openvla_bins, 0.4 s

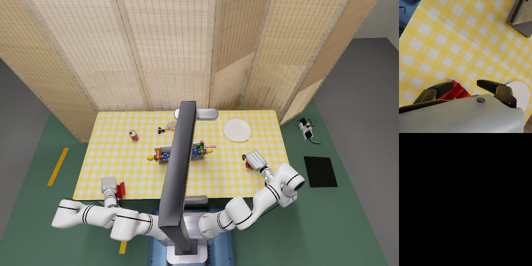R 277 178 1271, -29 33 90, -51 -85 14, 35, tips -9 71 133, -6 128 141, -14 89 85, -32 88 81, -51 93 79. L -519 340 1297, -1 53 85, -29 -81 51, 34, tips 12 67 135, 16 124 141, 20 86 84, 37 87 77, 56 94 73. Camera 1365, 1 -53 -85

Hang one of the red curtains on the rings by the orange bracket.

135 134 126 121 124 141 100 128 128 128 128 128 128 128 128 128 128 128 128 128 128 128 128 128 128 128 128 128 79 128 128 128 128 128 128 128 128 128 128 128 128 128 128 128
